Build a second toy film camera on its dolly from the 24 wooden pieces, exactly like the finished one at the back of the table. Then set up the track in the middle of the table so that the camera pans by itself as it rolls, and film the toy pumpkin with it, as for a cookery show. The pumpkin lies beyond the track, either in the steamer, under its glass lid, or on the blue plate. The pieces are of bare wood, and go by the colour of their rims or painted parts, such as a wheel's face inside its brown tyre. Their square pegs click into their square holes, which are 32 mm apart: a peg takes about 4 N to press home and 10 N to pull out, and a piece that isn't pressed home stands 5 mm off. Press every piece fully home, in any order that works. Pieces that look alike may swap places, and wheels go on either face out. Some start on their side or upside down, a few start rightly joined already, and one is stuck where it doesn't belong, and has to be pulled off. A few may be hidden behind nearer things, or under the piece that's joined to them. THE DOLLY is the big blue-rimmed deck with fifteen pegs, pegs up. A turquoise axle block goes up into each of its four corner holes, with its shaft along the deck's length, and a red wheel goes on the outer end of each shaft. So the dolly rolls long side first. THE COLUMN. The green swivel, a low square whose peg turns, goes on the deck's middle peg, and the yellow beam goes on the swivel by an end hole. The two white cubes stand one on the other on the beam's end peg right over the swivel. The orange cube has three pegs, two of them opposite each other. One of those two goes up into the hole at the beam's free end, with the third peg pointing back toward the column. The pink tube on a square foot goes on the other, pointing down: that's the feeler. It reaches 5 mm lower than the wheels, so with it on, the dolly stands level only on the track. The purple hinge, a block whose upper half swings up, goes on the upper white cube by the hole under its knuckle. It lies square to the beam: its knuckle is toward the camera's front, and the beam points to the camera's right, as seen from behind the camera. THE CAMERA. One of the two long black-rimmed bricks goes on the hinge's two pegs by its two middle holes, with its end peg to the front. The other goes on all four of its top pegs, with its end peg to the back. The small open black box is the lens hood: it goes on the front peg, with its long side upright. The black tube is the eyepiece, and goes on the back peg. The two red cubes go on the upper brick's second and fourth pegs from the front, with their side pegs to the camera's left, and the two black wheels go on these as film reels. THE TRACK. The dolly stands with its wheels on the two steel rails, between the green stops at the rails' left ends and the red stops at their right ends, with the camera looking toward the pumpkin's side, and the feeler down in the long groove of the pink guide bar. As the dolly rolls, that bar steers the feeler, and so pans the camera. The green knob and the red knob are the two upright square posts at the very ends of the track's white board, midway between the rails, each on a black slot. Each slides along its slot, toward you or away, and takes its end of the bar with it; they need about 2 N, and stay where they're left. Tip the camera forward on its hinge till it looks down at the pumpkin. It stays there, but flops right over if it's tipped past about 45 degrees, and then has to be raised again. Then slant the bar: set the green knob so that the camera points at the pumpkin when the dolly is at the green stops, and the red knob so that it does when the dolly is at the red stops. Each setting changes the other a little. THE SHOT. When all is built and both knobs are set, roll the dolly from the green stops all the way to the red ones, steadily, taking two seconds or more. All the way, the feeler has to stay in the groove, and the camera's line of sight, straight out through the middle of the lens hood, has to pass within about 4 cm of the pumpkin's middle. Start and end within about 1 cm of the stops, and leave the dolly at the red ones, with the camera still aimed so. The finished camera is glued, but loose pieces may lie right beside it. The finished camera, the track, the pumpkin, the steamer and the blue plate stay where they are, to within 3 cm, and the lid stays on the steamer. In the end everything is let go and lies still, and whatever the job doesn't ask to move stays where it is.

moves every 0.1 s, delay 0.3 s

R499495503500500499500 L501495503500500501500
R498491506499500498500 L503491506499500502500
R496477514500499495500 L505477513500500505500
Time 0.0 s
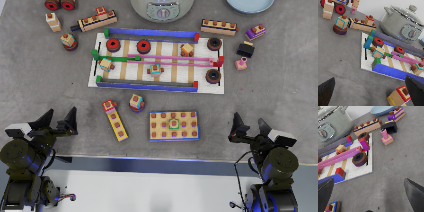C570 R559670308489532594588547495088 L426669314525526593589455489088

R495467520501499492500 L507466519501500508500
R493457528501499489500 L509455527501500511500
R492453533500499488500 L511451532499500512500
R491452536499499486500 L512451535499500514500
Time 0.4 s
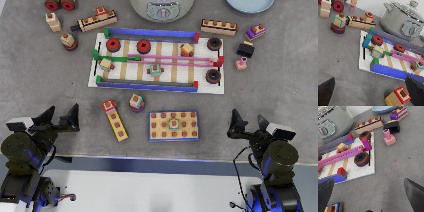C570 R558668310488536593590544495088 L428668316525530592590457490088

R490454537498499485500 L513455535497500515500
R489459538497498484500 L514460536496500516500
R489464539496498483500 L515463538495501517500
R490471535496498484500 L514471535495501516500
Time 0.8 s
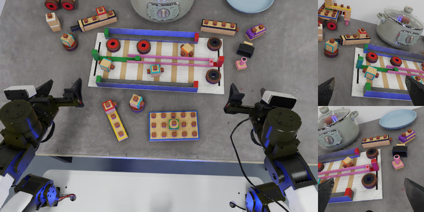C570 R554650322490539592595531498088 L433649327522534591595470488088

R492476532496499485500 L512476530495501515500
R495485522497499489500 L508484521496500511500
R496491515498499492500 L505490515497500508500
R499497507498500495500 L502497507498500505500
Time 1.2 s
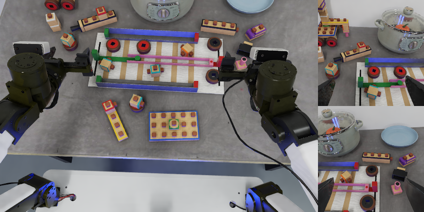C570 R549633339495545589600509501088 L441633343515544589599491487088

R500500503 L500500503
R501502501 L499500501
R501501502
R501501502
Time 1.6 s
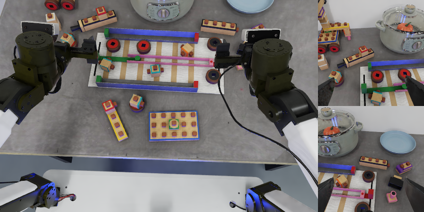C570 R548629344497547588600501503088 L444630348512547587599499487088

hold
hold
hold
hold
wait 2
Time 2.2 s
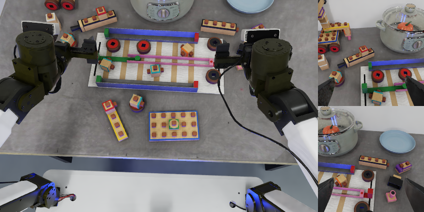C570 R548630344497548588600500503088 L444630348512547587599500487088

hold
hold
R500501498498500500500 L500501498498500500500
R500502496496500500500 L500503496496500500500
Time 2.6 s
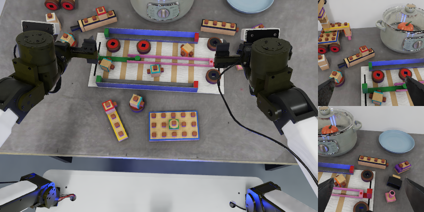C570 R548630345498548588600499502088 L443630348511547587599500487088

R500506493491500500500 L500506493491500501500
R500510490487500500500 L500509490487500501500
R500514486483499500500 L499512486483500501500
R500516483480499500500 L499515483480500501500
R500517481478500500500 L499517482479500501500
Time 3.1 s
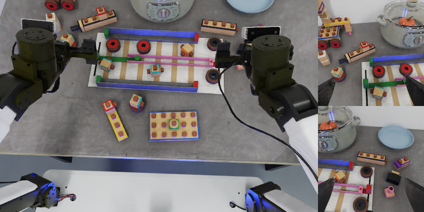C570 R548630343499553585600499502088 L443630347510553584599501487088

R500517480477500500500 L498517481478500501500
R500517480477500500500 L498516480478500501500
R501517480478500500500 L498516480478500501500
R500512486485500500500 L498512486485500500500
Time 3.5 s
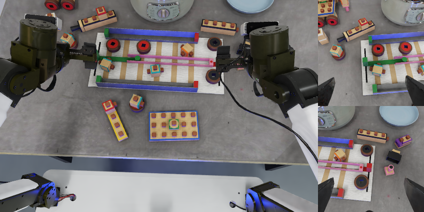C570 R548634338499572569600500502088 L442634342508572569599501487088

R500510487487500500500 L498510487487499500500
R500509487487500500500 L499508488487499500500
R500510487486500500500 L500509488487500501500
R500507490490500500500 L500507491491500500500
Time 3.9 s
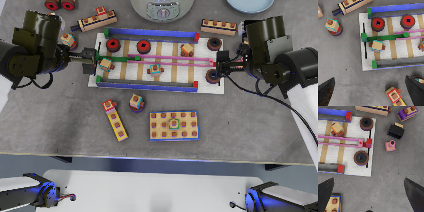C570 R549639333500586551600500501088 L441638336506586551599501487088

R500506491492500501500 L499505492492499500500
R500506491492500501500 L499505492492499500500
R499507491490499500500 L499507490490499500500
R499506492492499500500 L500506492492500500500
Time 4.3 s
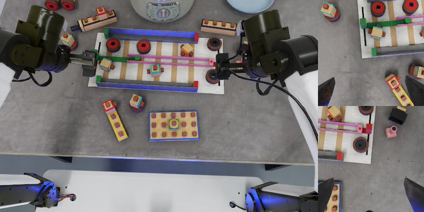C570 R549641329500592540600499501088 L441640333505592540599501486088

R499505492493500500500 L500505493493500500500
R500504493494500501500 L500504494494500500500
R499504495495500501500 L500503495496499500500
R499503496497500501500 L500503497
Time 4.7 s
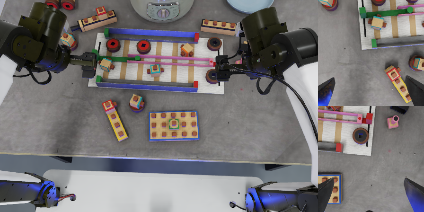C570 R549642327500595531600499501088 L441641331503595531599501487088

R499502497 L500502498
R499502497 L500502498
R499501497 L500502498
R499502497 L500502498
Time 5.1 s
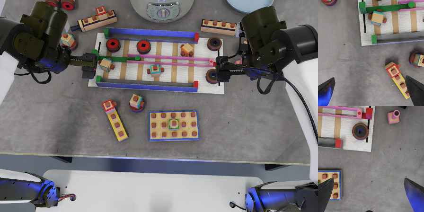C570 R549643326500596528600500501088 L440642330503596528599501487088

R499502497 L500502498
R499501497 L500502498
R499501497 L500501498
R499501497
R499501498
R499502498
R499501498
hold
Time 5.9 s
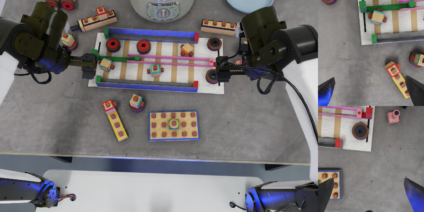C570 R549643326500596528600500501088 L440642330503596528599501487088

R499501498
R500501498
hold
hold
hold
R499501498
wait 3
R499503499500498500500 L498502503501501500500
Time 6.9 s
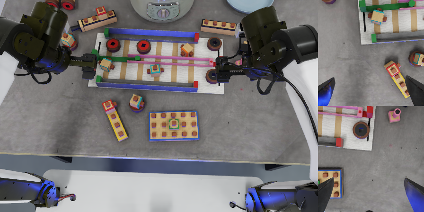C570 R549643326499596527600500501088 L440642330503596527599501487088

R498504498500496500500 L496504506
R494507498500490500500 L493507514504502499500
R492510497501486500500 L490510519506504499500
R490513496501481500500 L487513525509505498500
R488514495501478500500 L485514529511506498500
R487515495501477500500 L484514531511507498500
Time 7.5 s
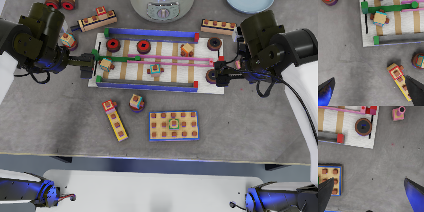C570 R548645324498597526600500508088 L438645332504596529599500487088

R487516494501477500500 L485514532511507498500
R487515494502477500500 L485515532511507498462
R487515494502476500500 L485516532511507498462
R487515494501476500500 L485515532511507498476
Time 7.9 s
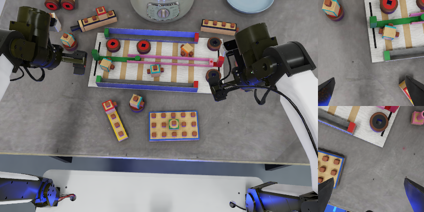C570 R544652321491597524594500533088 L432651342508592538598499482088

R487515494501476500500 L485514532511508498494
R486516494501476501500 L484515532511508498500
R486516494501476501500 L484515531511507499500
R486515493501477501500 L485515531511507499500
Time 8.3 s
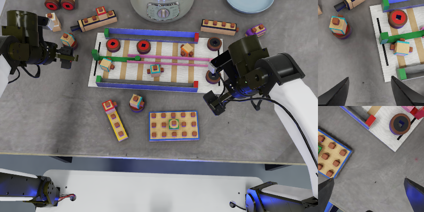C570 R540658318485597520581500559088 L425659352514587547597498475051

R486515493501477501500 L485515531512507498500
R486516493501476501500 L484515531511507498500
R486517493501476501500 L484514531511507498500
R487516492501477501500 L488514529510507499500
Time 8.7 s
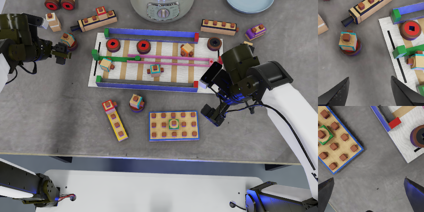C570 R536665315480597515561500579088 L419666363520581556595498469051

R488515493500479501500 L491511527509506499500
R490510496500484501500 L495506520507504500500
R490510495500485501500 L498503516506503500500
R490510494500485501500 L499503515505503500500
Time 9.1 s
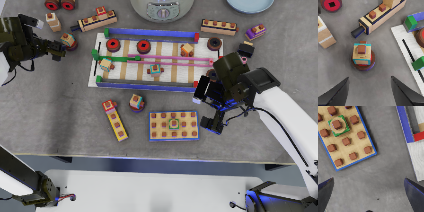C570 R532671312477597509536500593088 L413674373526574562593498463051

R491511494500485501500 L500505514504502500500
R494506497500490501500 L500502510503502500500
R494505497500492502500 L501500508
R493505496500492502500 L502500506
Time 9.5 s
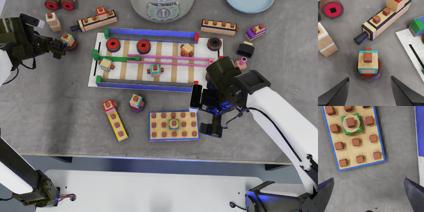C570 R529675310476597505519500598088 L412677377528571564592500460051

R493506496499491501500 L501501506
R493506496499491501500 L501501506
R494506496499492501500 L501500505
R494505496499492502500 L501498505
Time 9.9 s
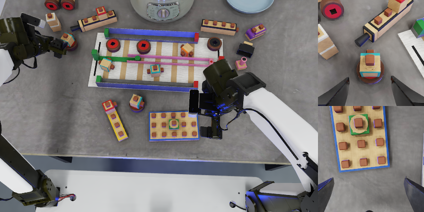C570 R527677309475597503508499600088 L412678379528571565592500460051

R496504497499495502500 L501498504
R496502498499497501500 L501499504
R497500499 L501499504
R498500499 L501499504
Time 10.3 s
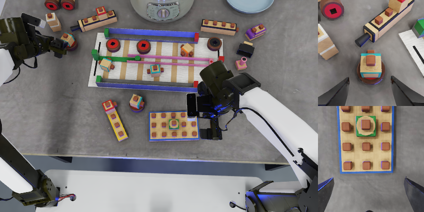C570 R526679308475597500500500600088 L412678379528571565592500460051

R498500499 L501499504
R498500499 L501499503
R499500499 L502499503
R498500499 L502499503
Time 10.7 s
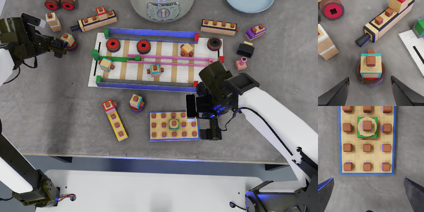C570 R526680308475597500498500600088 L412678379528571565592500460051

R498500498 L501499502
R499500499 L501499502
R499500499 L501499502
L501500502
R498500499 L501499502
R499500499 L501499502
hold
R498500499
R498500498
R498499499
R499499499
hold
R499500499
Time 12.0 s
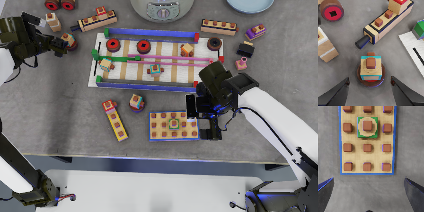C570 R526680308475597499498500600088 L412678380529570565591500459051

hold
R499500499
R498500498
R498500499
R498503498 L501503502
R497506498 L502505503
R495512498 L504510506
R494516498499500502500 L504513509499500500500
R493517499 L504514511
R492517500 L503514512
R493514500 L503511510
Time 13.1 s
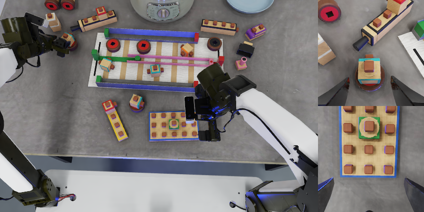C570 R525683307475597499497501600088 L414681382530570565591500458051

R495511500 L502508508
R496506500 L500504505
R497503500 L498502503
R498501499 L498501501
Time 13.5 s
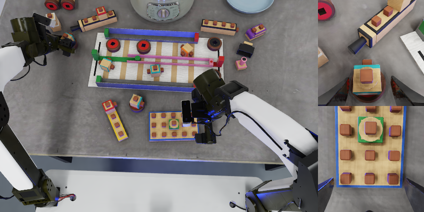C570 R523689307474597498497501600088 L416686386530570564590500457051

R499501499 L498501500
R499501499499500501460 L498501500500499500460
R499501499499500501460 L498501500500499500460
R499501499499500501460 L498502499500499500464
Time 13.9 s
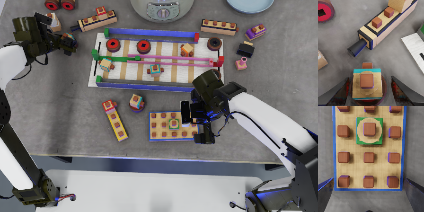C570 R523690307474597499498501600088 L416686387530570565591500458051

R499501499499500501460 L498502499499499500470
R499501499500500501460 L499502499499499500470
R498501499 L499502499499499500470
R499498499 L498499498
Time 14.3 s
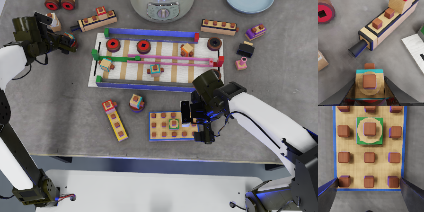C570 R523690307474597499498501600077 L416686387530570565591501458031

R499495499 L498496497
R499487499 L498489496
R498480500 L499481495
R498476500 L499475495
R499476499 L498474494
R499485498 L498485496
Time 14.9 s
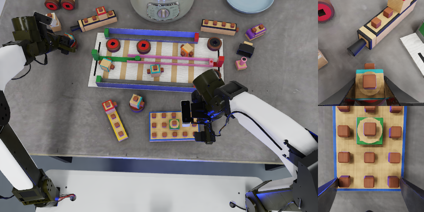C570 R523687307474597498498501600077 L416684386530570564591500458031

R499494498 L499494497
R498498499 L499499498
R498498500 L499499499
R498498500 L498499499
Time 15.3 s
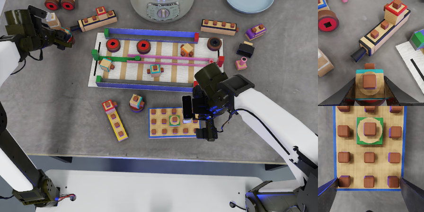C570 R523681307474597499498501600077 L416677385530570565591500458031

R498498500 L498499499
R498498500 L498499499
R498498500 L498499499
R498498500 L499499499
R498498500 L499498499
R498499500 L498498499
L498499499
L498498499
L498498499
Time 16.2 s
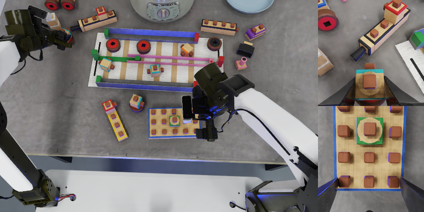C570 R523680307474596499498501600077 L416677385530570565591500458031

L499498499
L499498499
L498498499
L498498499
L499498499
L499498499
L498499499
L498498499
L498498499
L499499499
hold
R498498502500500501490 L503497497501501499490
R497497503501499502490 L506495496503503499490
R494494506503498505490 L515490491506508498490
R491491509504498507490 L521486487508511497490
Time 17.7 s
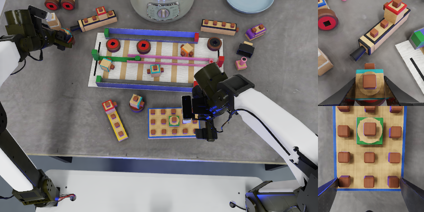C570 R522680307473596499498501600077 L417677385530570565591500457031

R488487513505497510490 L528482483510514496490
R487486514506496511490 L531480482512515496490
R491489510505497508490 L523485487509511497490
R490489510505497508490 L523485486510511497490
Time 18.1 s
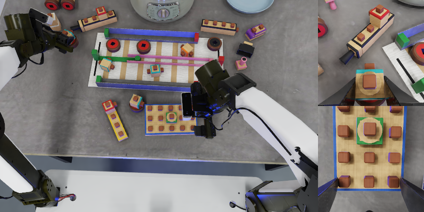C570 R520678310467594501496497600077 L422674381539565566586500449031

R488487512506497509490 L526485482511513496490
R490489511505497508490 L522487486509511497490
R490488511505497508490 L523487486509511497490
R488486513506496509490 L526487482510513496490
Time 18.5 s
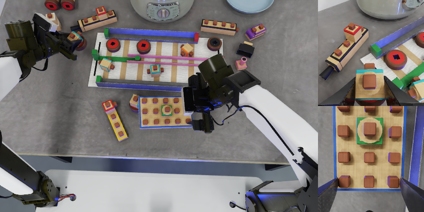C570 R516673314456590506494491599077 L431668374552554566577503437031

R490489510505497508490 L522489485508511497490
R490489511505497509490 L523490485510512497490
R488487513505496510490 L527491481511513496490
R490490510504497508490 L521492484508511497490
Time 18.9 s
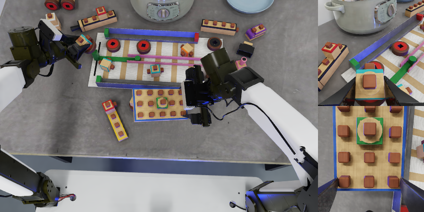C570 R512669318447584510492483598077 L440664368564544562567506426031

R489489510505497508490 L522491485510511497490
R488487512506497509490 L526494481512513496490
R490489511505497508490 L521496484508511496490
R490488512505497509490 L521496484509511496490
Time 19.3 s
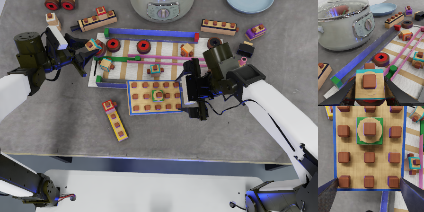C570 R508665322438578513491477597077 L448661363575534557557512418031

R488486513506496510490 L526499481510513496490
R490489510505497508490 L521500485507510497490
R489488510505497508490 L520500484508510497490
R488486513506497510490 L525503481510512496490
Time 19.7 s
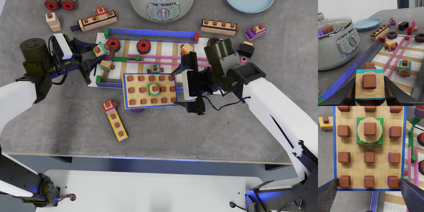C570 R505661326431570515490470595077 L457660356584524549545520413031

R491489511505498508490 L520504484507510496490
R490487511505497508490 L520503484508511496490
R488486513505497510490 L524505481510512496490
R491489510504498508490 L520505483506510497490
